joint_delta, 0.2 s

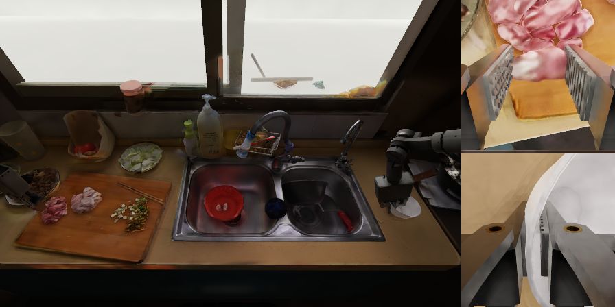R joints -38 49 1 -67 67 63 52, 477 -611 194, -2 -43 -90, -9 -90 43, 5. L joints 67 65 -94 -75 -40 99 10, 445 662 261, 0 0 -100, -28 -96 0, 36. Torso joints 186. Base. Camera 61 -3 938, 68 0 -73, 0 -100 1

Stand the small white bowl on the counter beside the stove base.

R500500500500500501500514 L500500500500500500500494 B500500500
